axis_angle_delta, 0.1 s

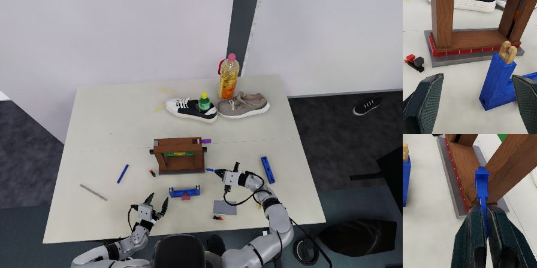R 348 -125 116, 45 81 -37, 85 -27 45, 4. L 261 111 89, 91 -38 -19, -36 -93 12, 59. Camera 36 -40 1035, 47 -3 -88, -5 -100 1

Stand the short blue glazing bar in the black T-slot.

right position: 0.1 0.7 1.6; rotation: -0.47 -0.76 0.45 8.0; gripper: 0.0
left position: -1.8 -3.7 -1.5; rotation: -0.53 0.24 -0.81 3.7; gripper: 6.0
